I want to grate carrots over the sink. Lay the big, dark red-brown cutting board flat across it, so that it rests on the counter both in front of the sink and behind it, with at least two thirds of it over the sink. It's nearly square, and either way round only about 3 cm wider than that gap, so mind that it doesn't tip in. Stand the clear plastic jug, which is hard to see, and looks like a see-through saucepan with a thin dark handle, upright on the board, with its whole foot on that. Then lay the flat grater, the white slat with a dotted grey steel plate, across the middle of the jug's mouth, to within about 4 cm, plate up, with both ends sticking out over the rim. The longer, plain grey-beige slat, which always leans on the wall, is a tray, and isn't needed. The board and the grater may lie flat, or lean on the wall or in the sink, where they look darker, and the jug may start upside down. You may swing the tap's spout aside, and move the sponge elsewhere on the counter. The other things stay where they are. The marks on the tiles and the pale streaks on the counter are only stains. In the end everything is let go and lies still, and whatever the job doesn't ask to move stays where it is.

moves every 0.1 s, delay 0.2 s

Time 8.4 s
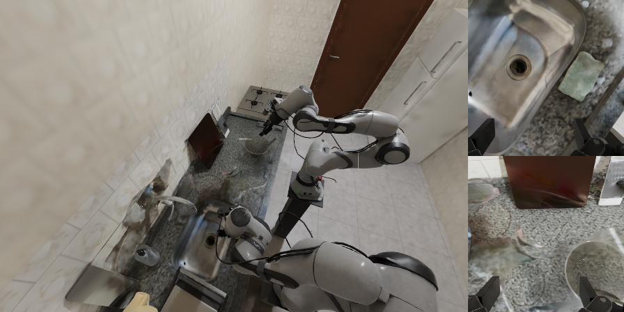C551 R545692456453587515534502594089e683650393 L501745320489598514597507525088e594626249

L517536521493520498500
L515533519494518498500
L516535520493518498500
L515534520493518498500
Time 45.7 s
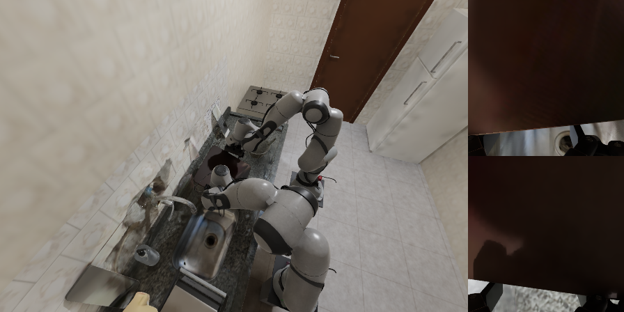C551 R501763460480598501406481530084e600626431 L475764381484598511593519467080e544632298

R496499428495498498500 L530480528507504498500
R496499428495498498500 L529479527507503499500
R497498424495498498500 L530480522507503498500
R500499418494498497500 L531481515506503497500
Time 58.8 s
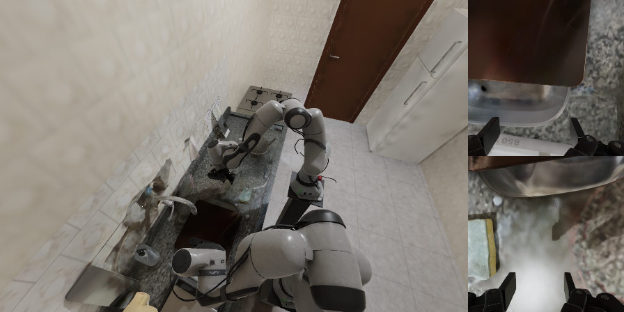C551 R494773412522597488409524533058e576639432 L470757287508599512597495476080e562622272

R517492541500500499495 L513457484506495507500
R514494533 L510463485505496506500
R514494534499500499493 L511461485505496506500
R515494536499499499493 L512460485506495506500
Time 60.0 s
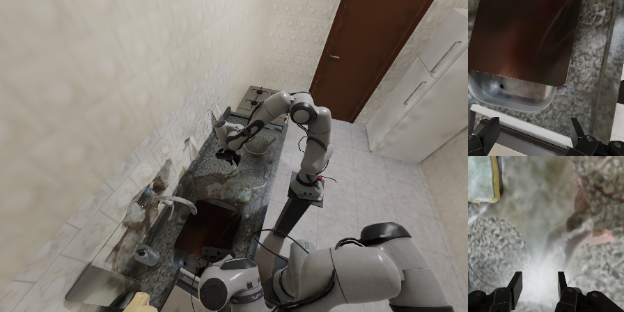C551 R506765447524596487411527537044e587633437 L485728278490596528598514488080e606628266

R512492542500500499500 L514454481506494507500
R509494535 L511461483504495506500
R509494537 L506472486502496505500
R509494539500499498500 L501483489501497503500
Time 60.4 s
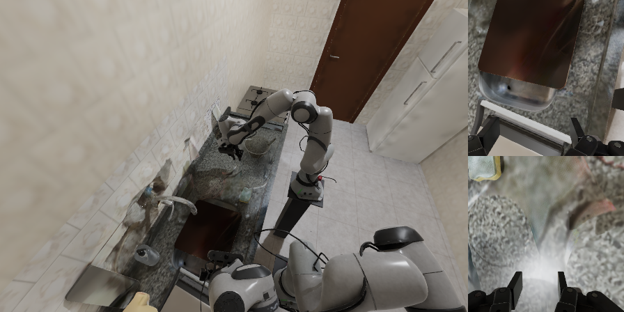C551 R510763458525596487412528538044e589632438 L490719275484593533598520493080e618634266

R510493544 L498490490
R507494538 L496492490
R508495540500499498500 L494492490
R509495543 L494491489
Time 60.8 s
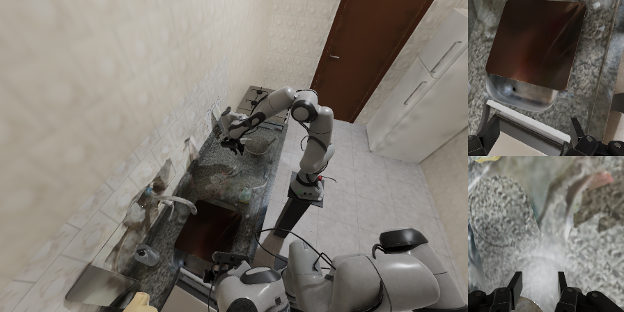C551 R514761468526596486413529539044e591632440 L492715275480592535597523494080e625638267

R511495548501499497500 L494491490
R508498541 L495492492
R507499542 L496495495
R507500544500499498500 L497498497
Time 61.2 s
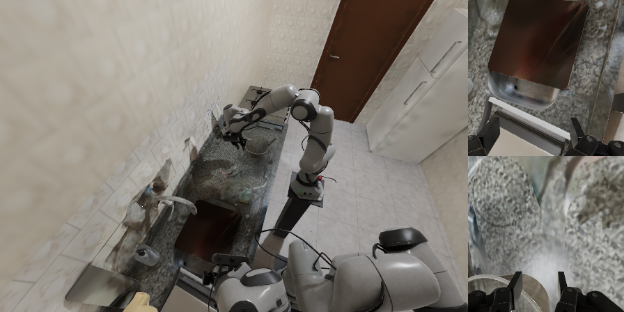C551 R518757479526595485413530540044e592632442 L492714273479591534597524496080e625638267

R508500547 L498501499
R506502542 L499502499
R505503539500499497500 L500502500
R504504535500499497500 Le498498505
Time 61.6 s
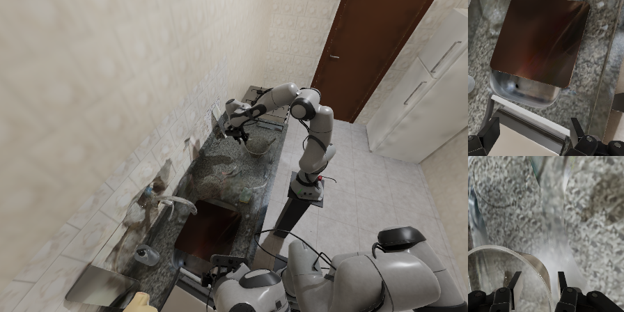C551 R521754490527595485414530541044e593633444 L491713272479592534597524496080e624638268

R503504532500498497500 Le500500505
R502505530501498497500
R501505527501498498500
R501506524
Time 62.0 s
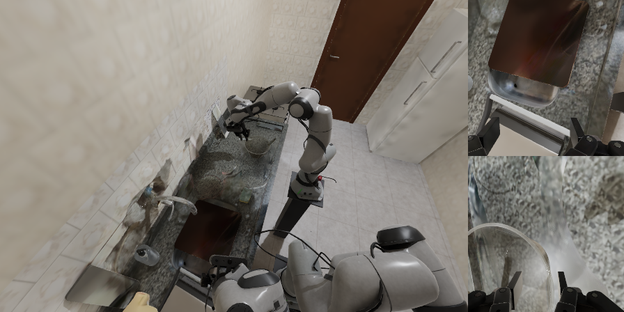C551 R523753497528595485415531542044e593634447 L491713272480592534597523496080e623637268

R501506521
R501506520
R501506520
R501506520500499497500
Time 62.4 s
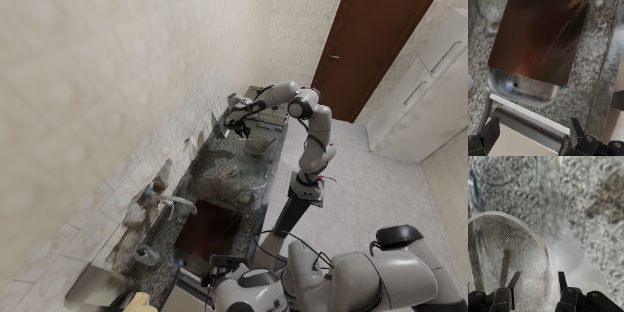C551 R524752502528595485415531542044e593635448 L491713272480592533597523496080e623637269

R500507518500499497500
R499508516
R498509514
R499509512
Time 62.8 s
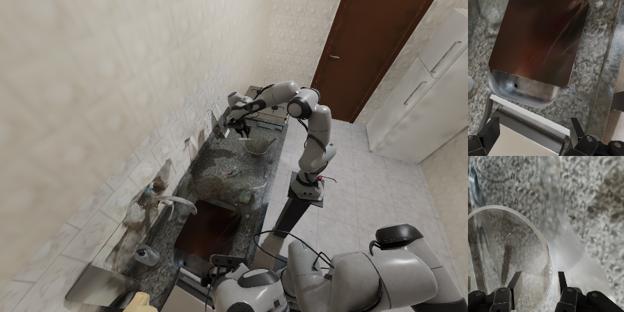C551 R525751504528595485415532542044e592636449 L491713272480592534597523496080e623637269

R499509512
R499508509
R498506506
R498502503
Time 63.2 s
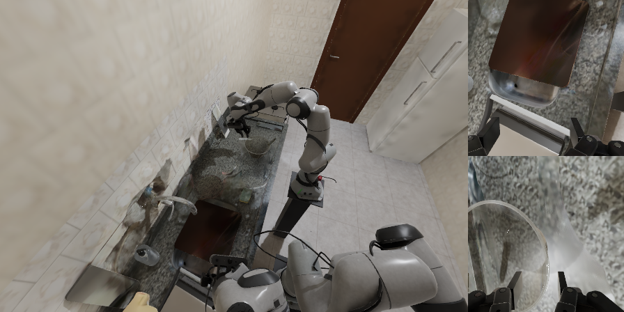C551 R525753506530594485415533542044e591637451 L491713272480592534597523496080e623637269

hold
R499498499
R500498498
R500499498
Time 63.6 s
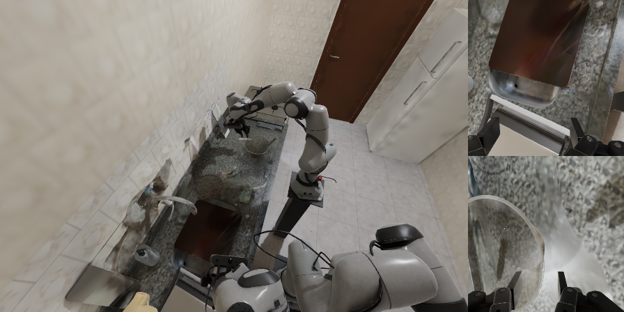C551 R525754508531594485415534541044e590638453 L491713272480592534597523496080e623637269

R501499498
R502499498
R502499499
R502499499
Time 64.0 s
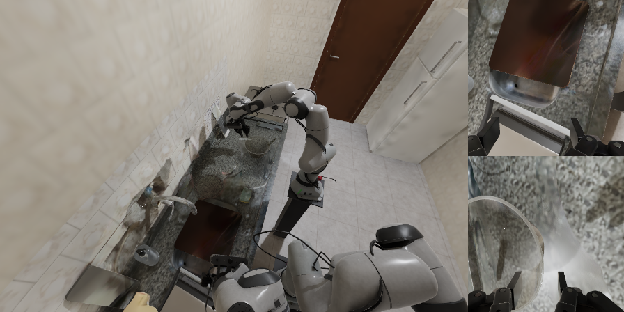C551 R524754508530594485415534541044e590638453 L491713272480592534597523496080e623637269

R502499499
R502499499
R502499499
R502499499
R502499499
R501500498
R501500498
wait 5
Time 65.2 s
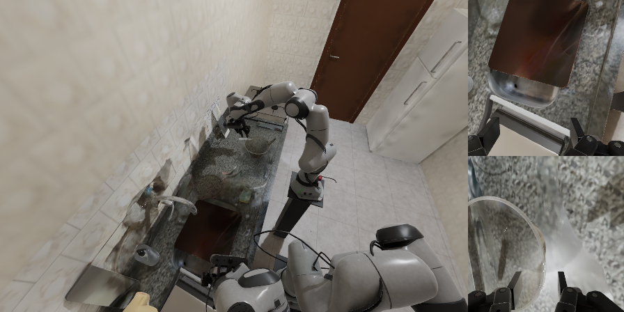C551 R525753507531594485415534541044e591638452 L491713272480592534597523496080e623637269

hold
R503512499
R506523497500499501500
R505523497
R506526498
R505526499
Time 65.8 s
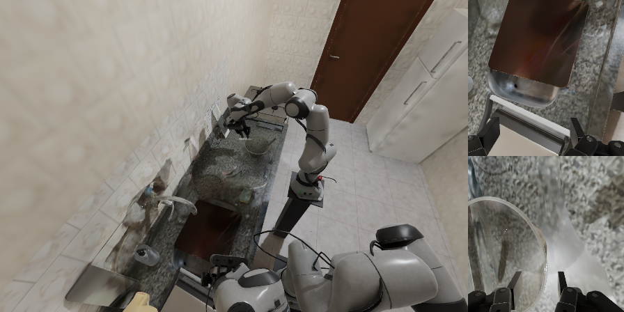C551 R526756506531594485415534541044e591638452 L491713272480592534597523496080e623637269

R503524501
R503523502
R502521503
R501519503
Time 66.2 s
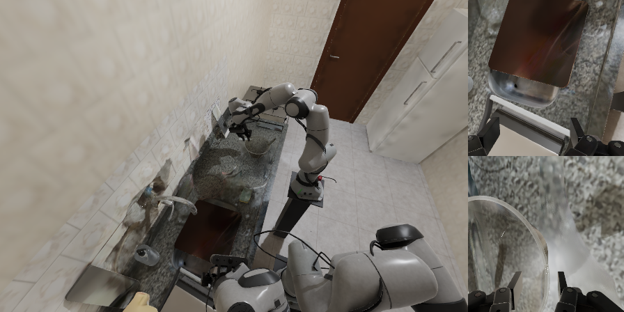C551 R528761505531594485415534540044e591638452 L491713272480592534597523496080e623637269

R500516504
R499515504
R499514505
R499515505
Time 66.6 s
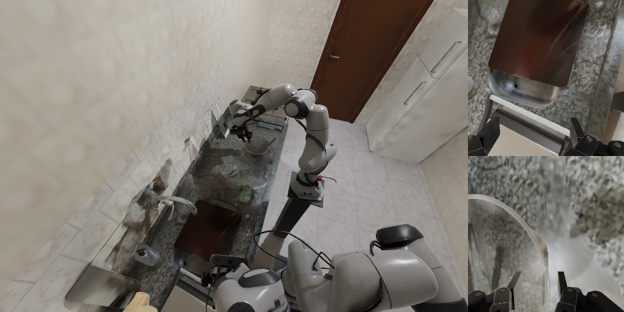C551 R530765504531594485415534539044e591638453 L491713272480592534597523496080e623637269

R500516505
R499514505501500500460
R498511505501500500460
R497508505501500501460
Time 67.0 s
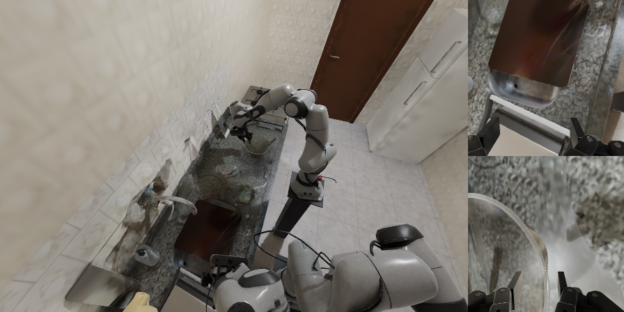C551 R530768503531594485415534539042e591639454 L491713272480592534597523496080e623637269

R496507505501501501471
R497507505501501501481
R498506504501501500491
R497505503501500500493
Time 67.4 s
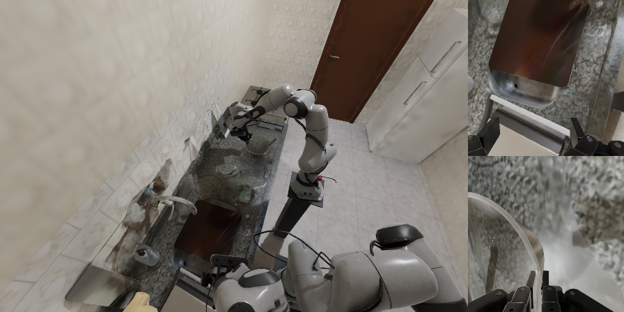C551 R530769504531594485414534539009e590639454 L491713272480592534597523496080e623637269

R496505503501500500493
R496505502501500500493
R496505502
R496505502
R496505502
R496505502
R496505502
R496505502
R496505502
R496505502
R496505502
R496505502
R496505502
R496505502
R494492497
R492480491
R487471478501503501493
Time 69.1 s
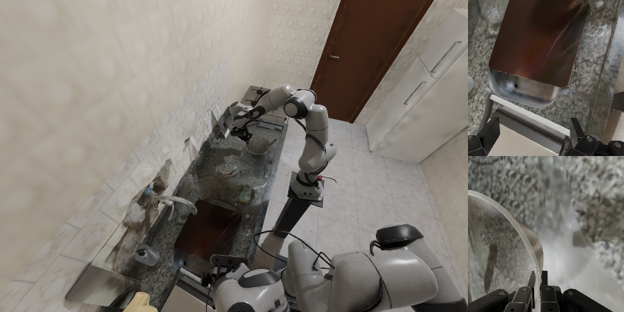C551 R531769504531594486414534539007e590639454 L491713272480592534597523496080e623637269

R483464466500506500494
R482466454499509500494
R485469447499511499494
R488473445498512499494
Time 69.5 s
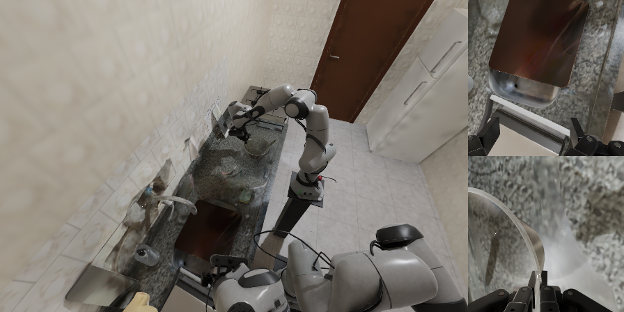C551 R526765500529595487415532542007e590638451 L491713272480592534597523496080e623637269

R490476445498512498494
R491478445498512498494
R491478446498512498494
R496480459498509498494
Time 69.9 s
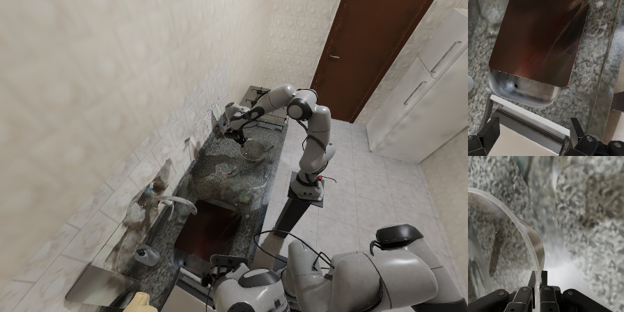C551 R519761486527595484419531550007e590635446 L491713272480592534597523496080e623637269

R496480459498509498494
R495479457498511499494
R492479451498512499494
R495480461499509499494
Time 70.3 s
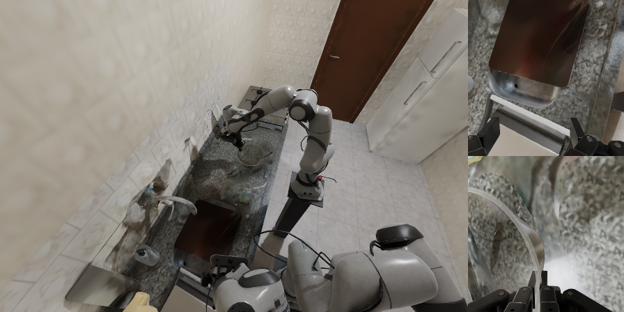C551 R515759475526595481424532557007e590633442 L491713272480592534597523496080e623637269

R494480459499509499494
R492480457499510499494
R489480452498511499494
R493482462499509499494
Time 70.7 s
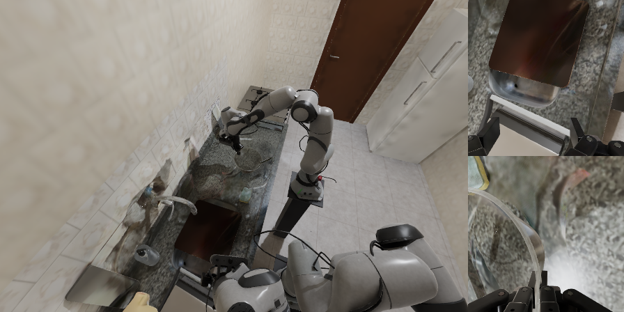C551 R512757464524595479430532564007e591632439 L491713272480592534597523496080e623637269

R492482460499509500494
R491481458499510500494
R488481453499512500494
R492483463499509500494
